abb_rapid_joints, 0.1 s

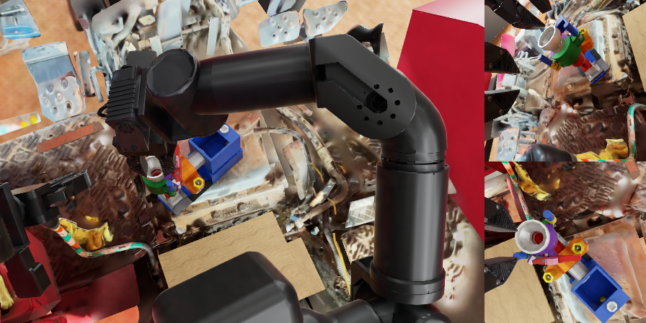R joints 43 -164 -59 -97 144 4 -69, 421 15 357, 2 1 -100, -38 -93 -1, 32. L joints 0 159 -1 -131 -19 -9 17, 441 151 378, 50 -50 -71, 34 87 -37, 21. Camera 7 4 1167, 41 -16 -90, -38 -93 0
T_ROB_R: MoveAbsJ [43.3,-164.4,-59.0,-96.9,143.9,3.9,-69.5], vmax, fine, tool0;
T_ROB_R: g_MoveTo 32.2;
T_ROB_L: MoveAbsJ [0.4,158.5,-0.9,-131.0,-18.7,-9.4,16.7], vmax, fine, tool0;
T_ROB_L: g_MoveTo 20.7;

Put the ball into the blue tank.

T_ROB_R: MoveAbsJ [41.1,-162.9,-59.0,-104.0,143.2,0.7,-67.0], vmax, fine, tool0;
T_ROB_R: g_MoveTo 31.7;
T_ROB_L: g_MoveTo 21.4;
